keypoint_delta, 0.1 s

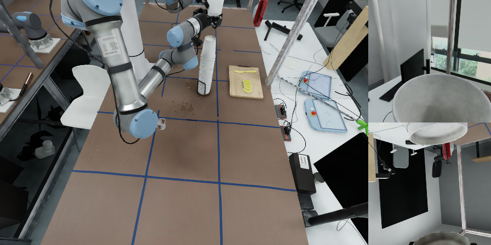R 167 463 994, 64 2 77, -76 -9 64, 69. L 158 420 981, 47 35 -81, -87 0 -50, 82. Camera 1010, 2 82 57, 100 -2 0

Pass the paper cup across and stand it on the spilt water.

R500500500504501497497500503 L502496499504500503496500499
